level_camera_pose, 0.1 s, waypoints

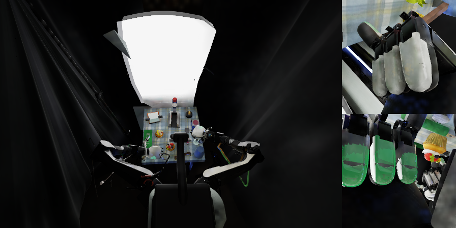R 211 1208 538, -35 87 -36, 72 1 -69, 30, tips 49 105 69, 59 58 79, 27 85 -5, 45 78 -12, 57 80 -32. L -126 1209 423, -1 100 -9, 100 0 -6, 30, tips 37 -101 73, 40 -48 79, 18 -76 6, 34 -76 -8, 48 -75 -21. Camera 1256, 0 84 55, 100 0 0
R553802384465587464572501431030t500500500i500500500m500500500r500500500l500500500 L469802356499600491600500494030t500500500i500500500m500500500r500500500l500500500

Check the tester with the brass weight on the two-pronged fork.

R553799385465587464572501431036i500501500 L469805356500600491600500494028
